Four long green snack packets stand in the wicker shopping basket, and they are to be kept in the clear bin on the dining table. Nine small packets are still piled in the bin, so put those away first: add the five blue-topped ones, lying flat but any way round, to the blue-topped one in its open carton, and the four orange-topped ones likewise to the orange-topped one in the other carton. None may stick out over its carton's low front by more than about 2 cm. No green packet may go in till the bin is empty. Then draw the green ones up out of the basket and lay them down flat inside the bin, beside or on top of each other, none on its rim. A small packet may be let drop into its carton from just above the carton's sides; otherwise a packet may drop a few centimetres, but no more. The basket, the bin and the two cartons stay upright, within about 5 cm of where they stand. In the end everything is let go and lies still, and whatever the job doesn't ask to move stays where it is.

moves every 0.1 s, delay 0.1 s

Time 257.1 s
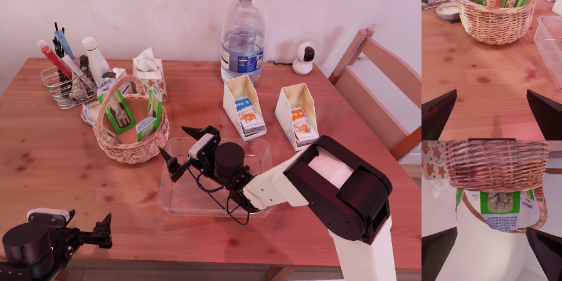C554 R478637351422504562438500422083 L436653309513556582401507511088

R492500503501501501500
R493501503
R493500502
R495498502
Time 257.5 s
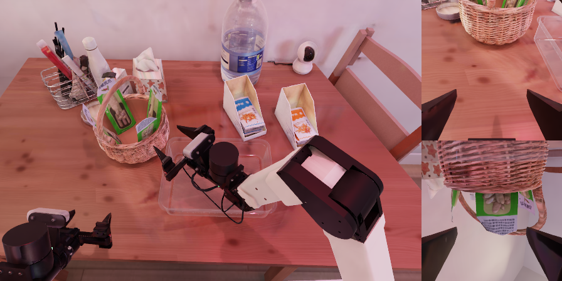C554 R475637352422502562438500421083 L436653309513556582401507511088

R497500501
R499501501
hold
hold
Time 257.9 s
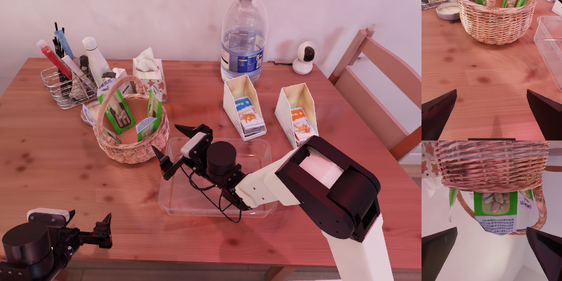C554 R474636352422502562438500422083 L436653309513556582401507511088

hold
R489500509
R478499518
R475501520
R477503519
R481503515
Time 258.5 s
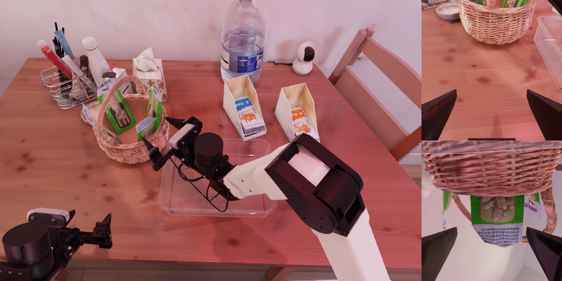C554 R466636359422501562438500422083 L436653309513556582401507511088

R484502512
R490502508
R494503505
R498502502500500499466
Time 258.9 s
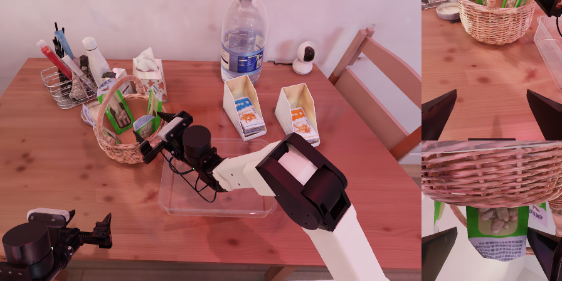C554 R461636363422502562438500422083 L436653309513556582401507511088

R499501501500500500466
R500501501500500500480
R500501501500500500487
R500495501500500500488
